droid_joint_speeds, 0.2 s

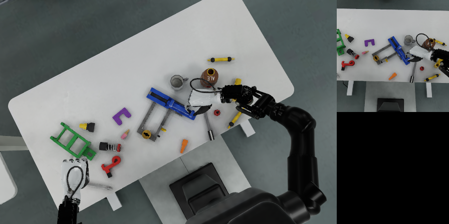R joints 60 -28 0 56 -81 3 31, 412 -103 59, -48 74 -47, 84 55 2, 11, tips -66 138 176, -68 166 194, -65 125 143, -84 131 131, -103 137 120. L joints -131 82 55 -94 82 -6 -15, 417 346 255, 3 -37 -93, 92 -35 17, 0, tips 39 123 193, 42 158 206, 45 124 155, 66 127 146, 87 134 139. Camera 343 54 1395, 9 -5 -99, -48 -88 0

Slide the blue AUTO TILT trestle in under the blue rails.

[0.02, 0.02, 0.01, -0.02, 0.00, 0.02, 0.00, 1.00, 0.000, 0.000, 0.000, 0.000, 0.000, 0.000, 0.000, 0.000, 0.000, 0.000, 0.000, 0.000, 0.000, 0.000, 0.000, 0.00, 0.00, 0.00, 0.00, 0.00, 0.00, 0.00, 1.00, 0.000, 0.000, 0.000, 0.000, 0.000, 0.000, 0.000, 0.000, 0.000, 0.000, 0.000, 0.000, 0.000, 0.000, 0.000]
